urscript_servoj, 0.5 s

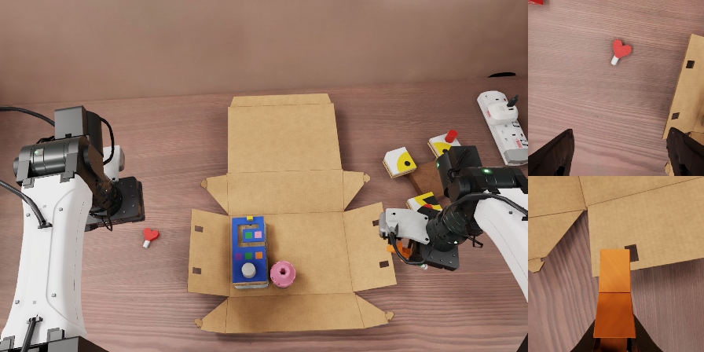R joints -2 90 68 -71 -14 -79, 257 -219 126, -6 22 -97, 96 -24 -11, 11. L joints 6 94 91 -78 0 0, 327 298 213, 16 3 -99, 15 -99 0, 60. Camera 10 55 898, 49 -1 -87, -4 -100 -1
servoj([-0.0299, 1.5762, 1.1800, -1.2313, -0.2367, -1.3862]) # right
rq_move(226) # right
servoj([0.1109, 1.6485, 1.5966, -1.3579, -0.0024, 0.0021]) # left
rq_move(96) # left

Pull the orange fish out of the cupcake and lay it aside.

servoj([-0.1699, 1.7666, 1.0980, -1.0561, 0.3420, -1.2467]) # right
rq_move(255) # right
